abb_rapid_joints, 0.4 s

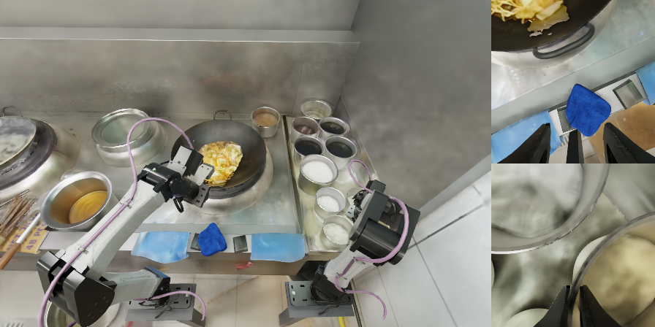R joints -37 96 46 -19 10 6, 254 -484 91, 18 -34 -92, -71 -69 12, 6. L joints -27 73 72 -64 -1 -1, 259 130 291, 38 -18 -91, -43 -90 0, 37. Camera -128 -9 917, 64 -2 -77, -2 -100 1
T_ROB_R: MoveAbsJ [-36.7,96.3,46.2,-19.1,9.6,6.1], vmax, fine, tool0;
T_ROB_R: g_MoveTo 6.2;
T_ROB_L: MoveAbsJ [-27.3,72.8,71.7,-64.2,-0.8,-1.4], vmax, fine, tool0;
T_ROB_L: g_MoveTo 37.3;

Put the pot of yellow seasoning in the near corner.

T_ROB_R: MoveAbsJ [-37.1,97.0,44.2,-15.5,7.3,5.6], vmax, fine, tool0;
T_ROB_R: g_MoveTo 0.0;
T_ROB_L: g_MoveTo 37.6;
